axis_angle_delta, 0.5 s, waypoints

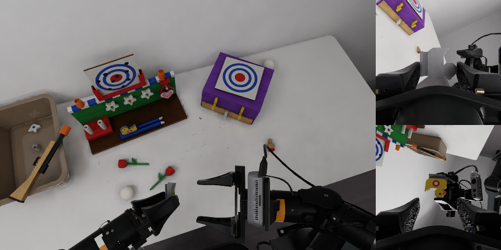R 165 -50 265, 37 92 -16, -90 30 -31, 66. L 189 22 242, 31 -92 -23, -35 -34 88, 56. Camera 130 -7 767, 37 -11 -92, -30 -96 0

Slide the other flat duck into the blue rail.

right position: 0.1 0.8 -0.5; rotation: -0.66 0.31 0.68 1.5; gripper: 6.6
left position: -1.0 -0.2 1.1; rotation: -0.54 -0.53 -0.66 3.7; gripper: 4.6
